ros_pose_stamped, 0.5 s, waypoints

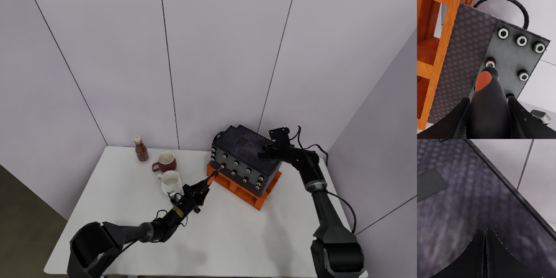R 492 -209 265, 71 30 -64, 39 -92 -1, 0. L 353 29 169, 79 -61 3, 20 31 93, 32. Camera -66 8 901, 68 2 -74, 6 -100 3
right_pose: {position: {x: 0.4921, y: -0.2087, z: 0.2647}, orientation: {x: -0.887, y: -0.177, z: -0.417, w: 0.089}}
right_gripper: {position: 0.0000}
left_pose: {position: {x: 0.3533, y: 0.0286, z: 0.1694}, orientation: {x: 0.557, y: 0.419, z: 0.193, w: 0.690}}
left_gripper: {position: 0.0323}

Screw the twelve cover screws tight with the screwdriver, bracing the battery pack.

right_pose: {position: {x: 0.4913, y: -0.2087, z: 0.2567}, orientation: {x: -0.892, y: -0.180, z: -0.404, w: 0.088}}
left_pose: {position: {x: 0.3559, y: 0.0245, z: 0.1717}, orientation: {x: 0.559, y: 0.415, z: 0.193, w: 0.691}}
left_gripper: {position: 0.0000}
